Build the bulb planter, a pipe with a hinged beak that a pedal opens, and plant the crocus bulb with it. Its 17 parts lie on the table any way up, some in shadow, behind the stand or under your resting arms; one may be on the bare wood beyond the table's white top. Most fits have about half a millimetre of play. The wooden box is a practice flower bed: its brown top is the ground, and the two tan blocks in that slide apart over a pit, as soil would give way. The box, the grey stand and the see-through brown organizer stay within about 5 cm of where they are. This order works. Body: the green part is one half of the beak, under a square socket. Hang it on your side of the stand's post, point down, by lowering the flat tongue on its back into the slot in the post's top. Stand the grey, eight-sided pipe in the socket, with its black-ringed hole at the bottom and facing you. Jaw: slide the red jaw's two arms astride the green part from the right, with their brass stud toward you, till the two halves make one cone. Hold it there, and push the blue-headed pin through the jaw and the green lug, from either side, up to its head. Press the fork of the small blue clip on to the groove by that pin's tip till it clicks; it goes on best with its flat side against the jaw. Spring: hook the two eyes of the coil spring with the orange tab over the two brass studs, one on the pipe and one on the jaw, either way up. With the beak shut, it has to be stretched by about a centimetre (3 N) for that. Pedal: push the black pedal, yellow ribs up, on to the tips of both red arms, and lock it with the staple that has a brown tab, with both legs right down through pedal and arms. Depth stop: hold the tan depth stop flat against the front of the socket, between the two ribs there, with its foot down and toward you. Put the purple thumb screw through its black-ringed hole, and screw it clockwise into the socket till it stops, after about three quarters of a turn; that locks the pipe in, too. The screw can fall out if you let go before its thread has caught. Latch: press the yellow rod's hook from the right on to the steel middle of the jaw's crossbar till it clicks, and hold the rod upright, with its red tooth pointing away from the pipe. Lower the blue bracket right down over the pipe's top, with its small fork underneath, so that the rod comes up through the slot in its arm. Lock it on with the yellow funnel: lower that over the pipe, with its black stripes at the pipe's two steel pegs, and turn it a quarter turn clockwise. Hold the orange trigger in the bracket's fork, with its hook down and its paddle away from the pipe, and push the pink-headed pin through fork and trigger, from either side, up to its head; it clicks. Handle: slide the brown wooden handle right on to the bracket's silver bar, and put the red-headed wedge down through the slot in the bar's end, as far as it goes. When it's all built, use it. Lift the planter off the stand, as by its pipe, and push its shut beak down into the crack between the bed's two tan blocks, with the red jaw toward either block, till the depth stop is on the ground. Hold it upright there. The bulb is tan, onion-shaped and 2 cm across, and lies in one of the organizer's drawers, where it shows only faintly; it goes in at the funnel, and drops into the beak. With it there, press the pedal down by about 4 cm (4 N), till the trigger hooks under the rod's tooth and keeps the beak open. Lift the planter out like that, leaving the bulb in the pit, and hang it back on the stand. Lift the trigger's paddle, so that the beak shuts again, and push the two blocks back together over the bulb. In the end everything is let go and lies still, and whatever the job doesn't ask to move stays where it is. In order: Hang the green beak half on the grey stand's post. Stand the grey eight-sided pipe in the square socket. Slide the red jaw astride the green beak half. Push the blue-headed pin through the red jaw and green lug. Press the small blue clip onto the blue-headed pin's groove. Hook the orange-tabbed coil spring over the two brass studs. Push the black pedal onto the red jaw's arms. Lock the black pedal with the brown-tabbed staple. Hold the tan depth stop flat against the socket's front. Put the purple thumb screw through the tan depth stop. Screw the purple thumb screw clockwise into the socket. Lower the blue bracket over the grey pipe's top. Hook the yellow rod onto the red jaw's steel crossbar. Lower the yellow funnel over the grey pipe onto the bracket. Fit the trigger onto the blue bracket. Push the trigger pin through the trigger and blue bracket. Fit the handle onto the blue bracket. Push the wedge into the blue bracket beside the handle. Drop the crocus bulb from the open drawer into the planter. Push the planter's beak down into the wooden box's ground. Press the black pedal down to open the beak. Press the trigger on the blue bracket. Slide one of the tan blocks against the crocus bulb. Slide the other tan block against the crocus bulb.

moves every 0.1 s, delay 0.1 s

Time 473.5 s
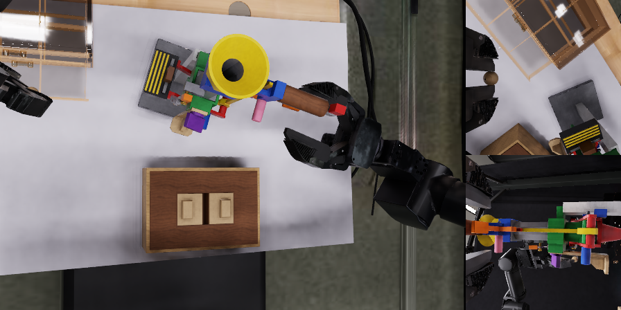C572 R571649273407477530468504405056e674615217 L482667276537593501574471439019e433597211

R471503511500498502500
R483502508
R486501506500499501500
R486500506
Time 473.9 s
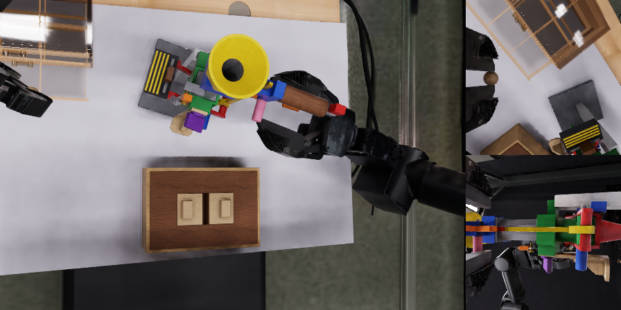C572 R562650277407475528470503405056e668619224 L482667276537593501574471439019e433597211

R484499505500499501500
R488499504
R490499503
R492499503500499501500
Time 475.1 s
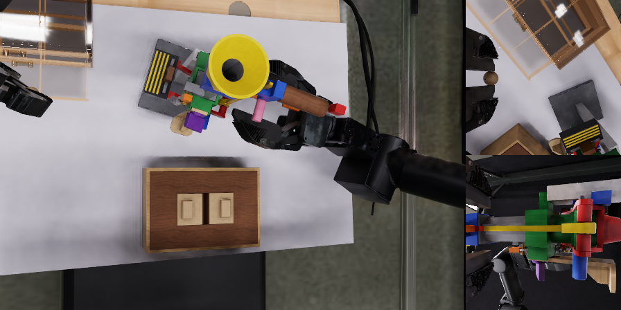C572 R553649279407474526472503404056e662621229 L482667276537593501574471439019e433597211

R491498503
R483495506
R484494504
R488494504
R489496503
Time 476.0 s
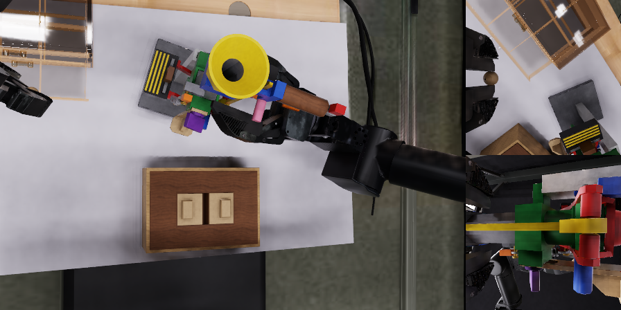C572 R544647281407474526472503404056e658621233 L482667276537593501574471439019e433597211

R493496503
R492496503
R495497502
R498498502
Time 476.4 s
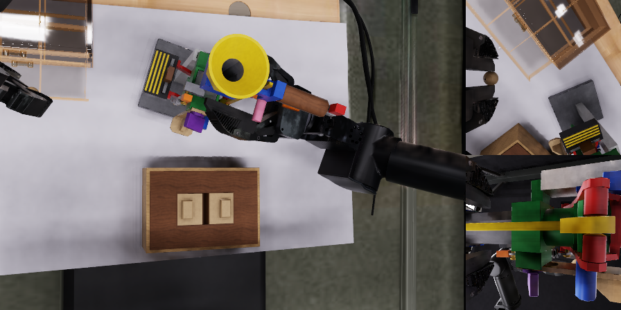C572 R542646282407474526472503404056e657621234 L482667276537593501574471439019e433597211

hold
hold
hold
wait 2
R500500500500499500460
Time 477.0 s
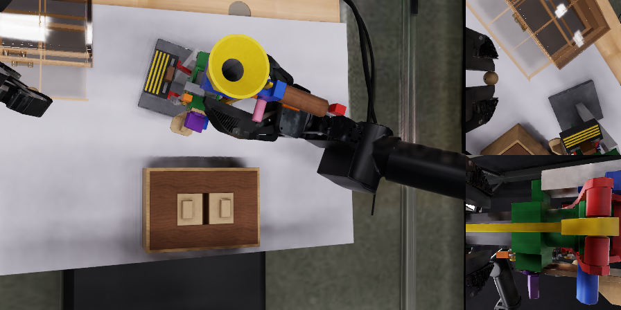C572 R542646282407474526472503404056e656621234 L482667276537593501574471439019e433597211

R500500500500499500460
R500500500501500500460
R500499500500500500464
R500500500500500500464
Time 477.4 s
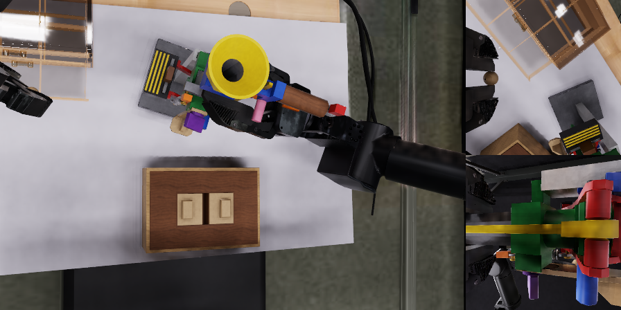C572 R542646282407474526473503404038e656621234 L482667276537593501574471439019e433597211

R500500500500500500464
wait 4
R500492500
R500484500
R501473500
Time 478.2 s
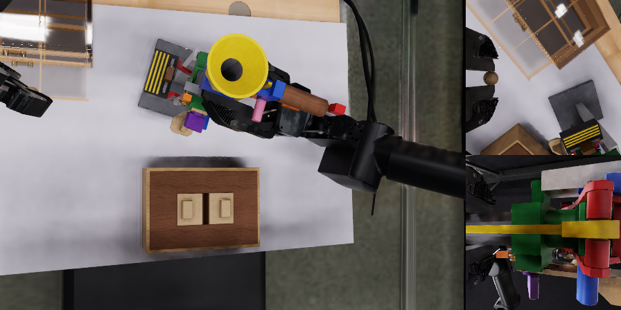C572 R541646282406476526473503404038e658619234 L482667276537593501574471439019e433597211

R501464500
R507467491500499500490
R514472482499498498490
R520479473499496497490
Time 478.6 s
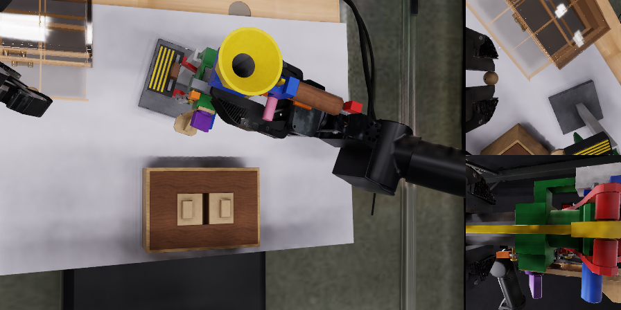C572 R545636280406479526473502404038e664612230 L482667276537593501574471439019e433597211

R520482469499496497490
R515486475499497498490
R514486475499497499490
R516486471500497498490
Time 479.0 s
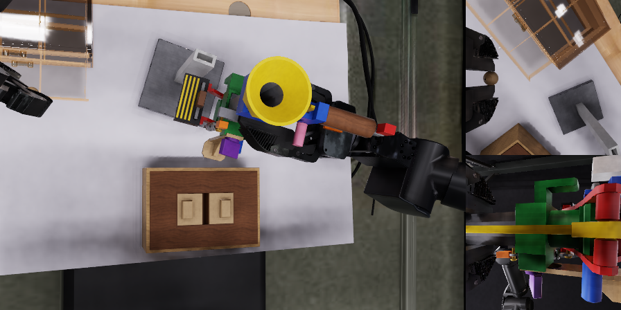C572 R552633270404484522478501403038e674605219 L482667276537593501574471439019e433597211

R514488475
R513487474500498499490
R515488469499497499490
R512488473499498500490
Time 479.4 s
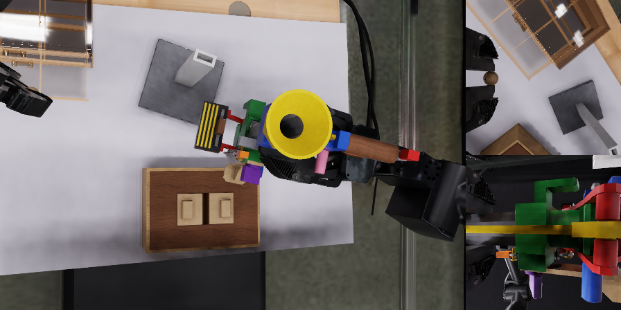C572 R559631259403489520480501402038e681603206 L482667276537593501574471439019e433597211

R509489472500498500490
R510490467500497500490
R507490472
R500493471500497504490
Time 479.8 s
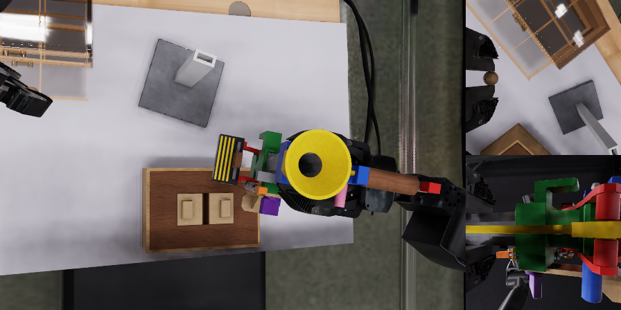C572 R563630249402491517483500401038e686604192 L482667276537593501574471439019e433597211

R497497465501495505490
R496498469500495505490
R487500478500495507490
R478502479500493508490
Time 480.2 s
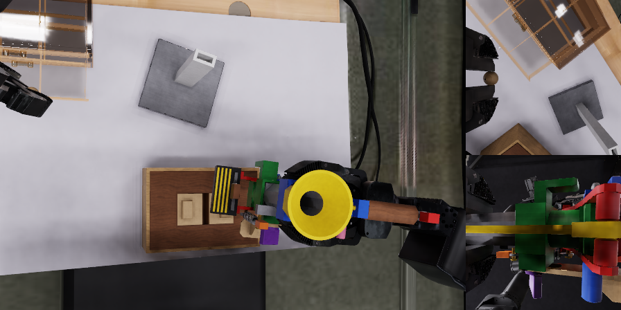C572 R561631238402485512488501401038e685606192 L482667276537593501574471439019e433597211

R479506480499492506490
R483506489500494506490e483504545
R484503493501495506490e481506541
R486503494500496504490
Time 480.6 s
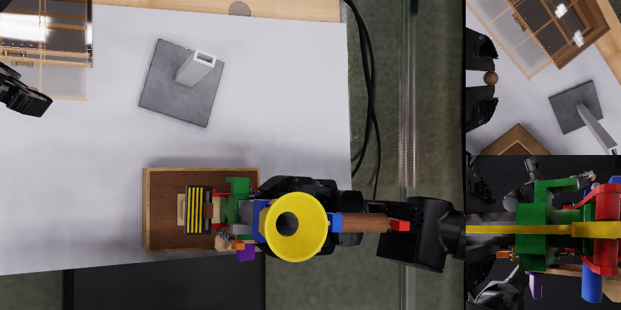C572 R553634233402478502498500400038e679607210 L482667276537593501574471439019e433597211

R489501495500497503490
R492497497501497504490
R496498498501498503490
R500501499
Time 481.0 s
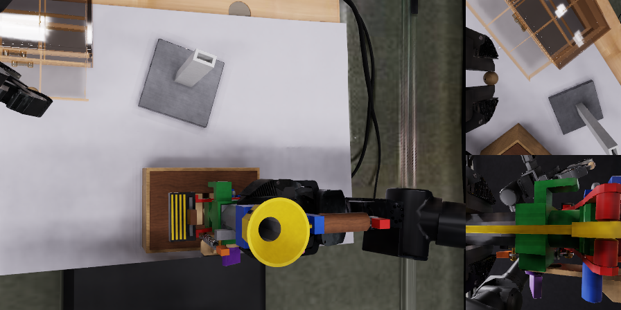C572 R549637232403476499501500400038e675610217 L482667276537593501574471439019e433597211

R501501499
R500501499
R500501499
hold
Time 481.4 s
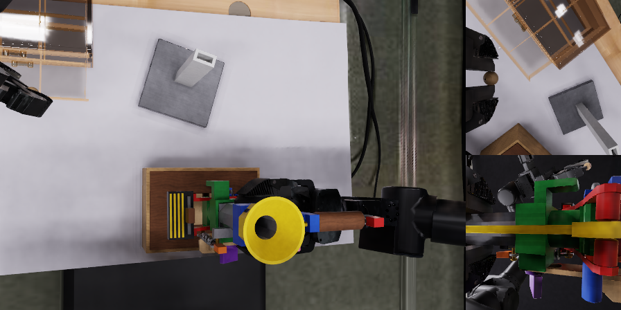C572 R549640232403477499501500400038e674612218 L482667276537593501574471439019e433597211

R500496499
R500493499
R500493498
R500493498
R500493498
R500493499
R500493499
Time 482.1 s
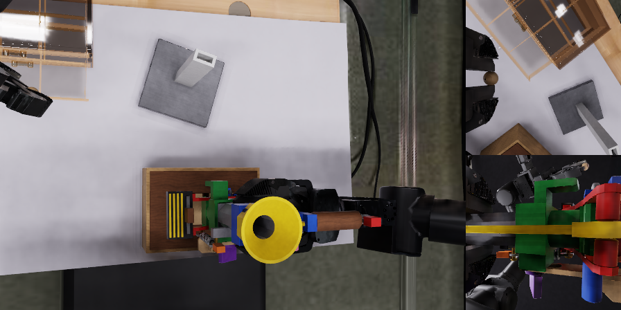C572 R550640232403476499501500400038e674612219 L482667276537593501574471439019e433597211

R500495498
R500495498
R500495499
R500495499
R500495499
R500495499
R500495499
R500495499
R500496499
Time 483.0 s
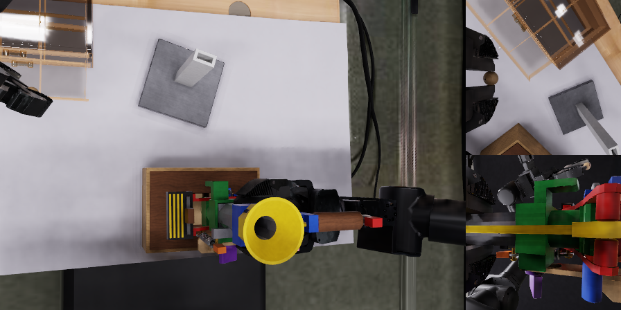C572 R550640232403476499501501400038e674612219 L482667276537593501574471439019e433597211

R500497499
hold
hold
hold
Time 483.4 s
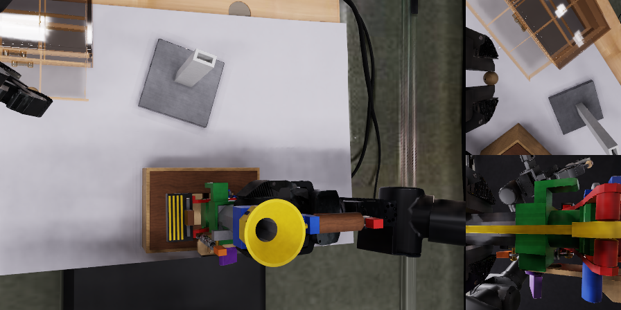C572 R549639231403475499501500400038e674612218 L482667276537593501574471439019e433597211

hold
R499502501501501497490
R498505500501501495490
R499504499501500496490
R500502499
hold
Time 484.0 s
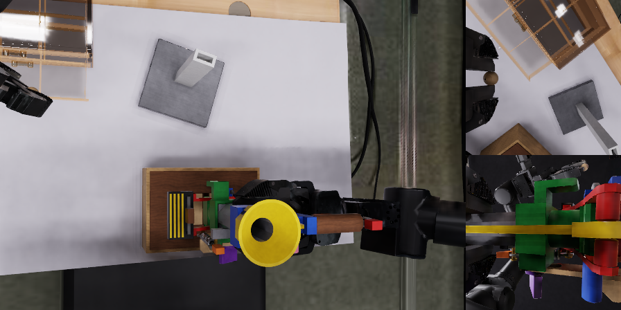C572 R549640231402479499501502400038e675611217 L482667276537593501574471439019e433597211

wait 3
R500502500
R500502499
R500502499
R500502499
hold
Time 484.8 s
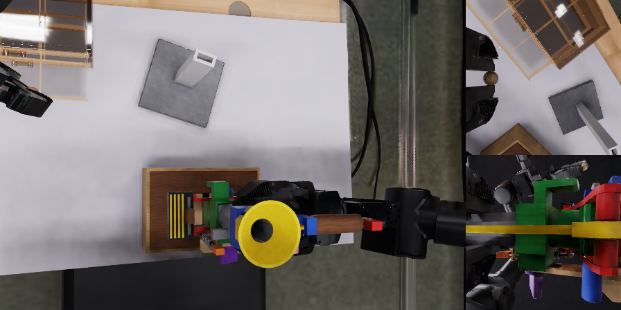C572 R549640231402480499501502400038e675611217 L482667276537593501574471439019e433597211

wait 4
R500502500
R500504500
R500505500
R500503501
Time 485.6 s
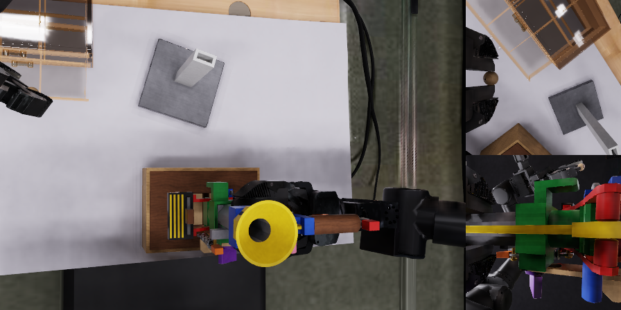C572 R549642231402480499501501400038e675611217 L482667276537593501574471439019e433597211

R500503501500501500490
R499504501
R499505500
R500505500
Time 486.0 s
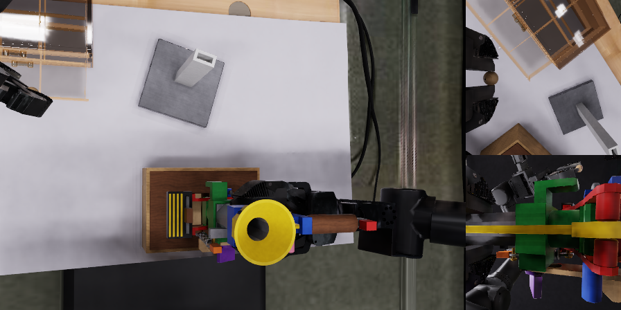C572 R549644231402480500500501400038e674612218 L482667276537593501574471439019e433597211

R500503500
hold
hold
hold
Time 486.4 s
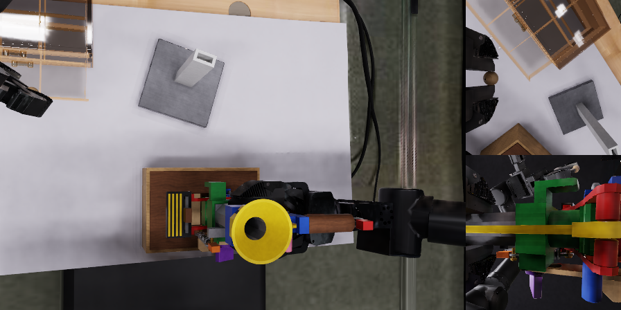C572 R549645231402480500500501400038e673613219 L482667276537593501574471439019e433597211

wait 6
R500504500
R500508500
R501512500
R501512500
R500512500
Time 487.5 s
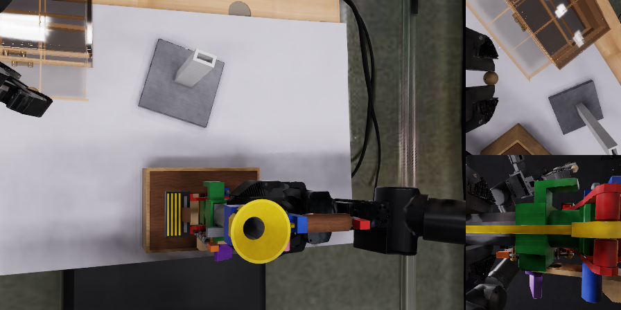C572 R549648231402480500500502400038e672615219 L482667276537593501574471439019e433597211

R500511501
R500509501
R501509500
R501509500
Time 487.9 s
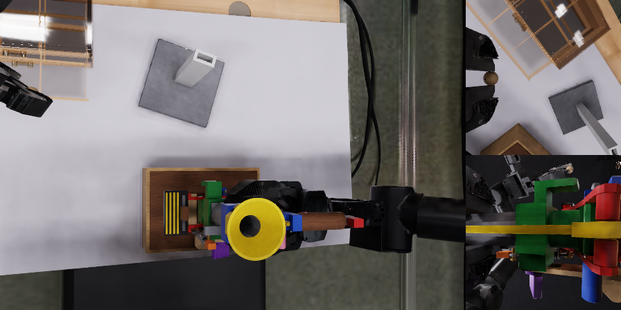C572 R549651231402480500500502400038e671617220 L482667276537593501574471439019e433597211

R500510500500500500490
R500507500
R500506500
R500505500
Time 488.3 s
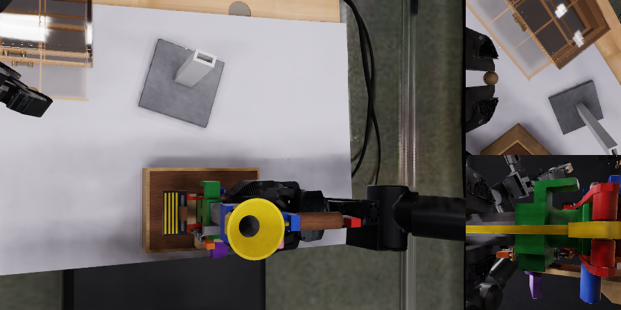C572 R549652231402478500500502400038e670619221 L482667276537593501574471439019e432597211

R500505500
R500505500
R500505500
R500505500
R500505500
R500505500
R500505500
R500504500
R500504500
R501504500
R501504500
R500504500 L513494497501506496500
R500504500 L527487494503511492500
R501504500 L523489495503510493500
R501504500 L521488494503510494500
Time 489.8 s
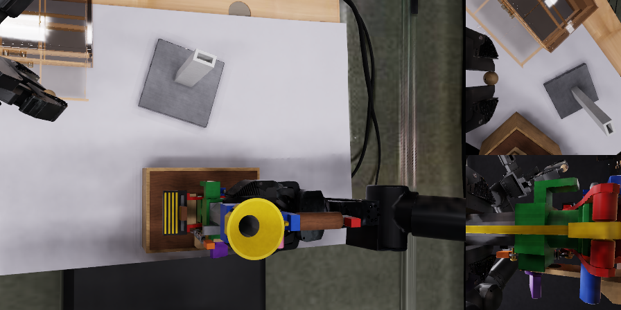C572 R549652231402478500500502400038e670619221 L490664275545589499564467431019e432596211

R500504500 L525485492504512493500
R500504500 L521487493503510494500
R501504500 L522483490503511495500e500491499
R501504500 L529477486503515493500e501490500
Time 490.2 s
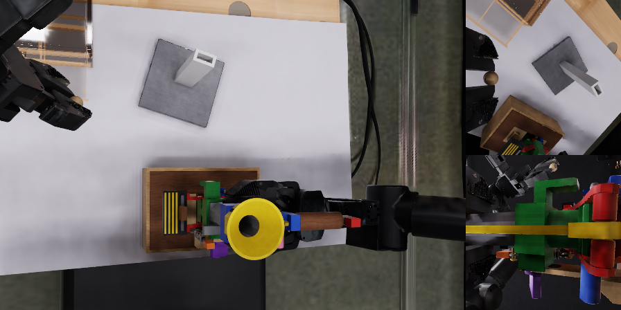C572 R549652231402478500500502400038e670619221 L500658271552585495550465421019e432595210

R500504500 L533471483504518492500
R500504500 L532472483504518493500
R501504500 L531471481504518494500
R501504500 L530470481504519494500
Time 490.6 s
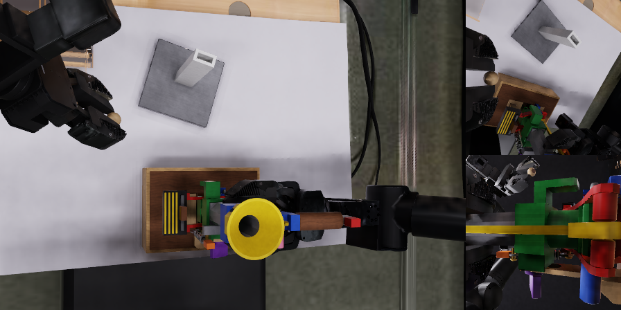C572 R549652231402478500500502400038e670619221 L513646264558580484524465410019e433592211

R500504500 L529471481505519493500
R500504500 L528472480505518493500
R501504500 L526473479505518494500
R501504500 L525473479505518494500
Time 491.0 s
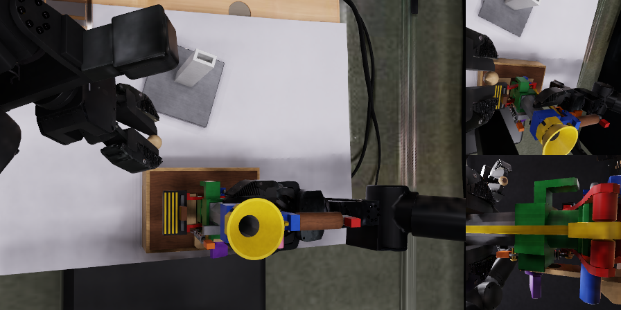C572 R549652231402478500500502400038e670619221 L525635255560575473496469405019e435589213

R500504500 L524474479505518493500
R500504500 L523475479505518493500
R501504500 L523477479506518493500
R501504500 L523478478506518493500
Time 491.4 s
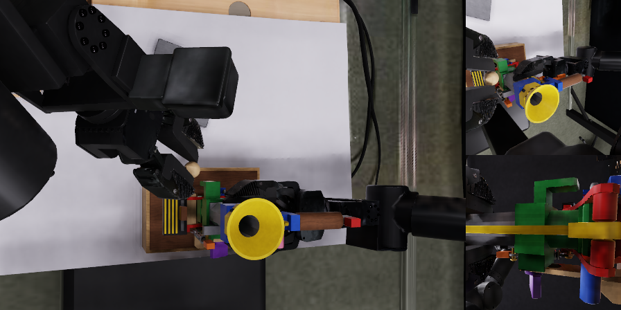C572 R549652231402478500500502400038e670619221 L535625247559571463469478408019e437587217

R500504500 L523481478505518492500
R500504500 L523484478505518492500
R501504500 L513492486503510496500
R501504500 L512497487502509496500
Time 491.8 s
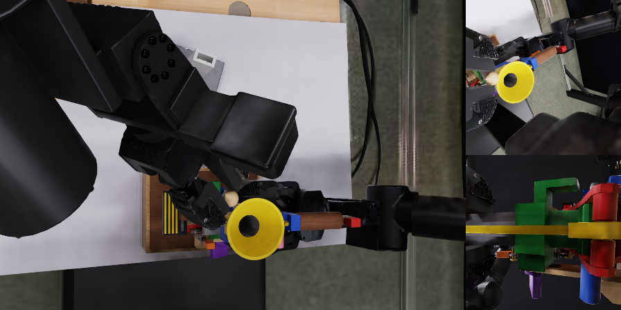C572 R549652231402478500500502400038e670619221 L543619239557569455448488415019e440586221

R500504500 L515498486503511495500
R500504500 L515499485503512495500
R501504500 L512501488502509496500
R501504500 L509503491501507497500
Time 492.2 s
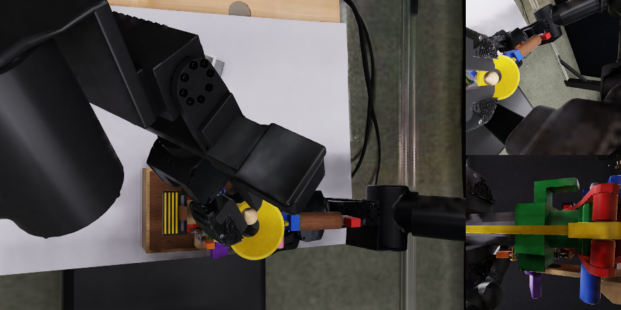C572 R549652231402478500500502400038e670619221 L548618234555567450436494423019e442587223

R500504500 L508503493501506497500
R500504500 L506502494501504498500
R501504500 L505502494501504498500
R501504500 L506502495502504498500
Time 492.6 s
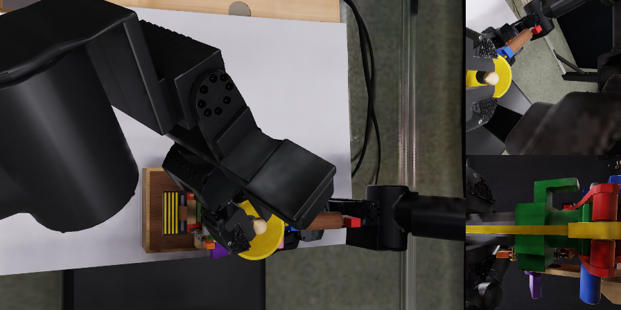C572 R549652231402478500500502400038e670619221 L551619232553566447431498428019e444588225

R500504500 L506502495501504498500
R500504500 L505502495501504498500
R501504500 L503502497
R501504500
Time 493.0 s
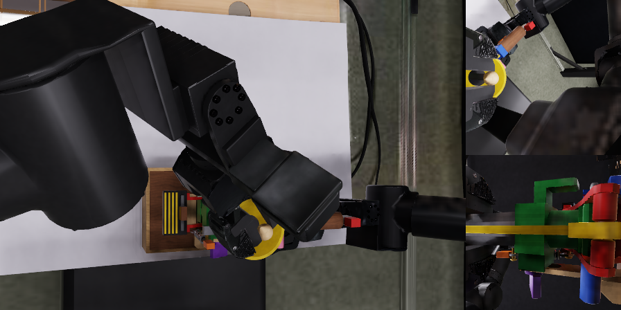C572 R549652231402478500500502400038e670619221 L553620230552566446428500431019e445589227

R500504500
R500504500
R501504500
R501504500
R500504500
R500504500
R501504500
R501504500
R500504500
R500504500
R501504500
R501504500 L500504501
R500504500 L500507501
R500504500 L500508500
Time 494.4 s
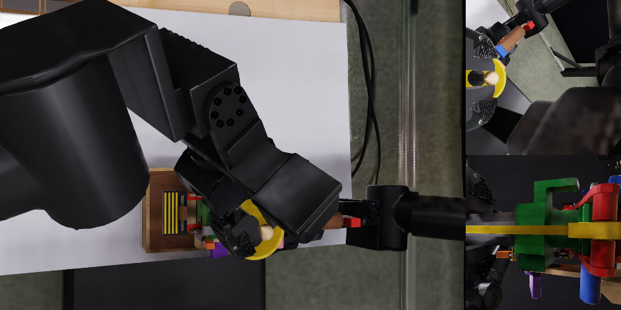C572 R549652231402478500500502400038e670619221 L553621230552566446427501431019e445589227

R501504500 L499508500
R501504500 L499508500
R501504500 L499508500
R500504500 L499506500
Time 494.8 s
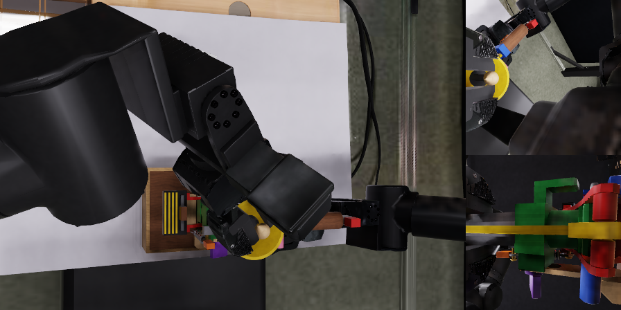C572 R549652231402478500500502400038e670619221 L553624230552566446427501431019e445591227

R500504500 L499504501
R501504500 L499502501
R501504500
R500504500
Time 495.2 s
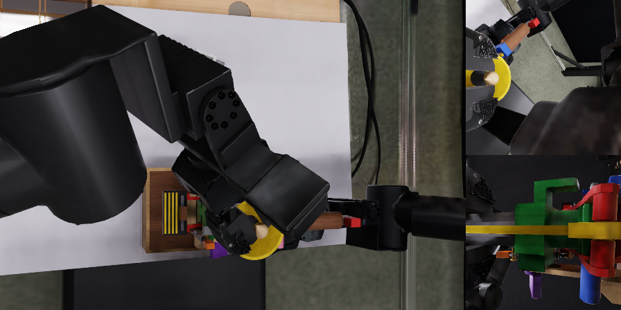C572 R549652231402478500500502400038e670619221 L553625230552566446428500431019e444591227

R500504500
R501504500
R501504500
R500504500
R500504500
R501504500
R501504500
R500504500
R500504500
R501504500 L500500500500500500514
R501504500 L500500500500500500511
R500504500 L500500500500500500508
R500504500
